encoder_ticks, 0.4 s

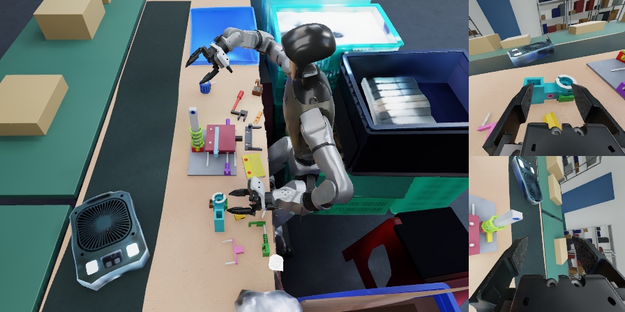R joints -61 -74 15 -28 18 38 47, 345 -104 312, 74 53 -41, 54 -12 83, 68. L joints 17 79 -38 -13 -45 -42 29, 245 244 85, 97 -10 -21, -14 -98 -16, 60. Camera 260 737 948, -3 -61 -79, -100 5 0
1357,1207,2222,1730,2250,2479,2582,68,2239,2950,1613,1903,1533,1571,2373,60

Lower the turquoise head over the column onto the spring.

1357,1207,2222,1730,2250,2479,2582,69,2256,2954,1612,1916,1534,1572,2401,61
